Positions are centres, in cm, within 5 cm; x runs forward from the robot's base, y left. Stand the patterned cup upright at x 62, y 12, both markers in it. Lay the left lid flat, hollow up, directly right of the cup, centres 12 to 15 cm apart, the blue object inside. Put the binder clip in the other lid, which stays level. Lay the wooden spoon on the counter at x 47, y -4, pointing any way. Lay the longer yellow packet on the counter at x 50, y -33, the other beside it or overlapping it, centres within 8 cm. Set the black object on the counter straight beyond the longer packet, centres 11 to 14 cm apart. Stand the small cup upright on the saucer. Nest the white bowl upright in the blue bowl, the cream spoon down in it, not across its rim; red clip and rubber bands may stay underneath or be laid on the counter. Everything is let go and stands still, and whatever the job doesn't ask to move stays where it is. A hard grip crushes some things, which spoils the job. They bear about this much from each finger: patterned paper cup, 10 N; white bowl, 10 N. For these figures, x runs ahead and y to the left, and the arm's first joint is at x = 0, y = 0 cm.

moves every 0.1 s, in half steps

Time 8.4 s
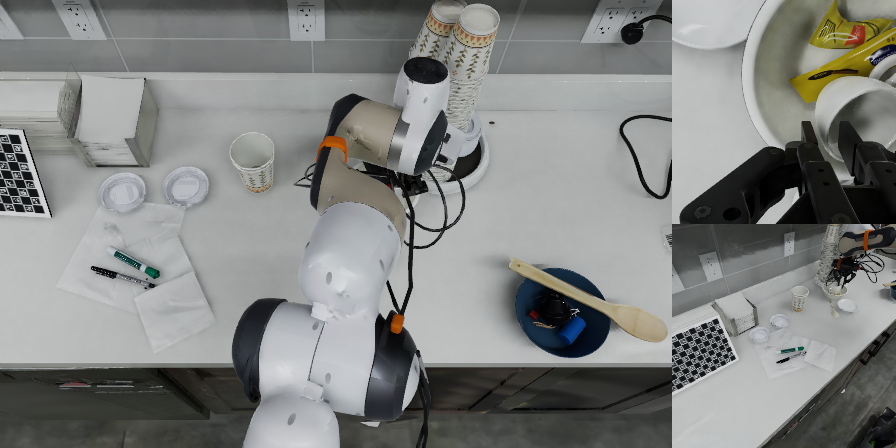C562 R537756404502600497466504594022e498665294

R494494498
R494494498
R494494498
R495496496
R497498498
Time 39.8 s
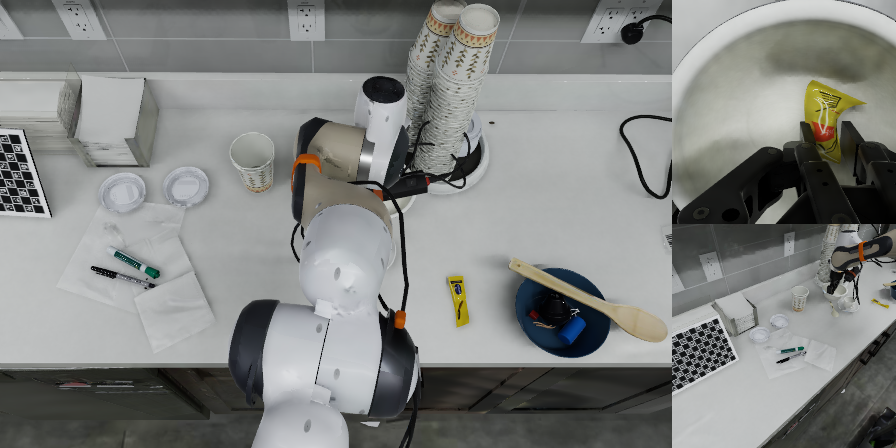C562 R520767406500600500403500477024e497664293

R495500496499500502476
R495500496
R497500498
R497500498
R497500498
R497500498
R497500498
R497500498
R497500498
R497500498
R497500498
R497500498
R497500498
R497472498
R497444498
R499406492
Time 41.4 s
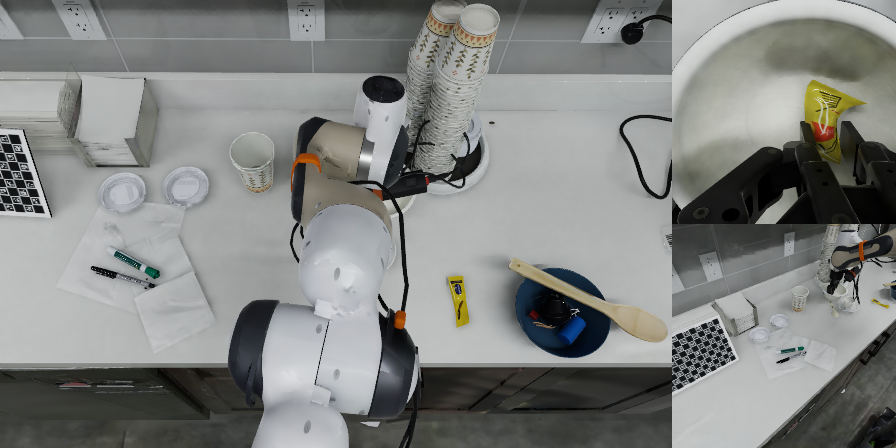C562 R520765406500600501403500477024e497663293

R505370486497502500490
R513366472498504499490
R521376458498506499490
R531416438497508500490
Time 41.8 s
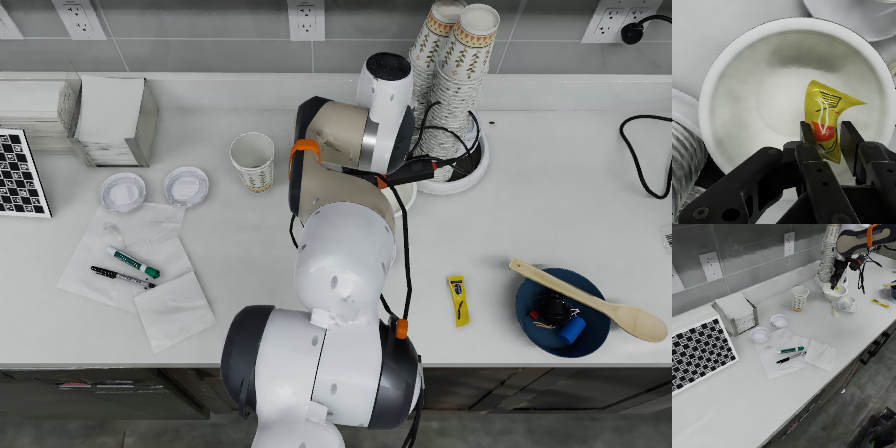C562 R521750404500600501403500478024e497656288

R537450423497508500490
R544478413496510499490
R545492414498510499490
R545498419501508498490
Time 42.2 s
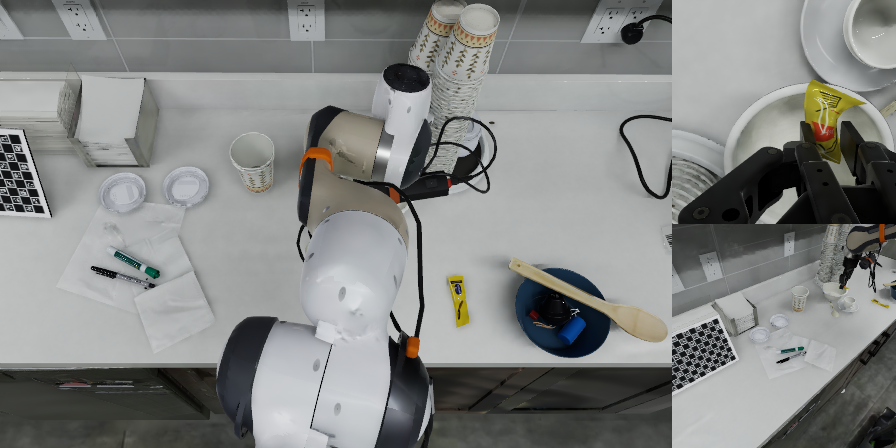C562 R526748392500600498402499482024e498648282

R542500422504508498490
R542500422504506498490
R541498424504506498490
R542498426504506498490
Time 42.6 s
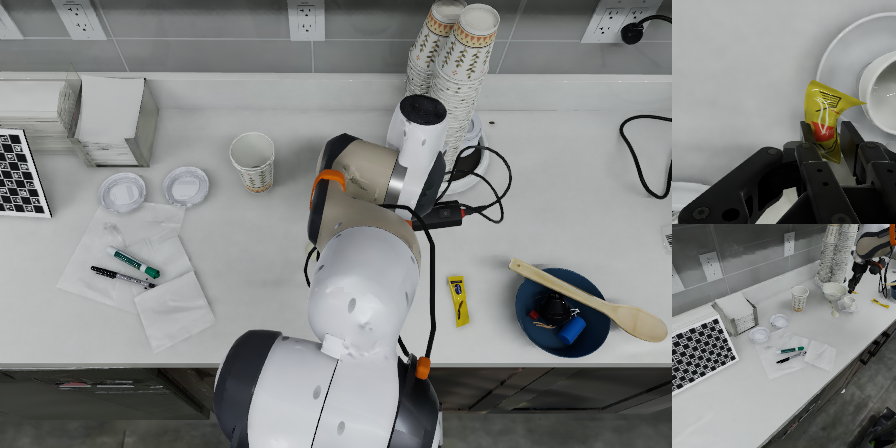C562 R532752381499600498401499485024e499642276

R543498428504506498490
R544498430504506498490
R542498432506506499490
R544498433507506498490
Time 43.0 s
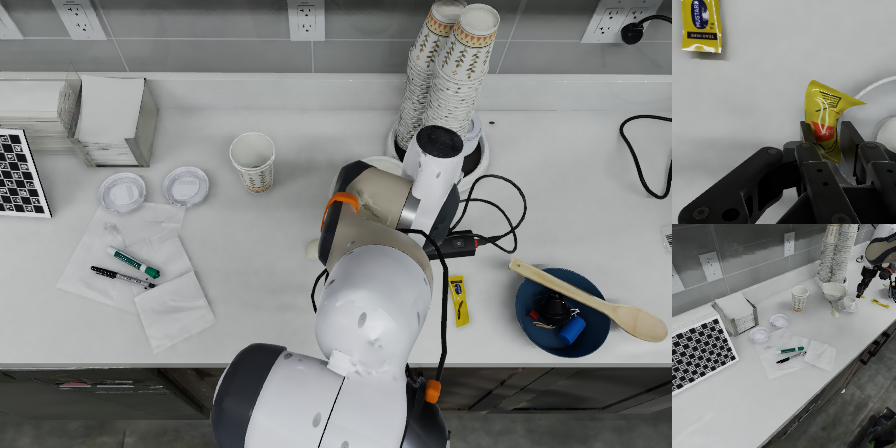C562 R538756369499600498401499488024e499638270

R544498433507506498490
R543498435505506496490
R544498436504506498490
R544498440504506498490
